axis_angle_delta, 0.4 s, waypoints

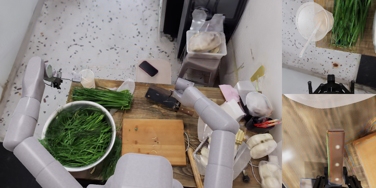R 539 -171 55, 0 -4 -100, -94 34 -1, 32. L 584 487 190, 35 1 -94, -94 -3 -35, 0. Camera -21 16 1277, 46 2 -89, 7 -100 1

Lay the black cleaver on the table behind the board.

right position: 0.1 0.5 -4.0; rotation: -0.04 0.88 0.48 0.6; gripper: 4.9
left position: 0.0 0.0 -0.1; rotation: 0.57 -0.21 0.79 0.1
